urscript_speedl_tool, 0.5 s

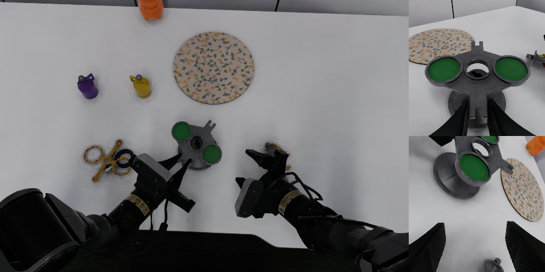R 90 795 190, -51 58 64, 30 -58 76, 60. L -49 810 205, 58 38 72, 78 -1 -62, 18. Camera 872, 0 95 31, 100 0 0

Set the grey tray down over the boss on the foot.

speedl(in_tool([0.000, 0.000, 0.000, 0.00, 0.00, 0.00]), a=5) # right
rq_move(101) # right
speedl(in_tool([-0.009, 0.000, 0.004, 0.00, 0.00, 0.00]), a=5) # left
rq_move(255) # left
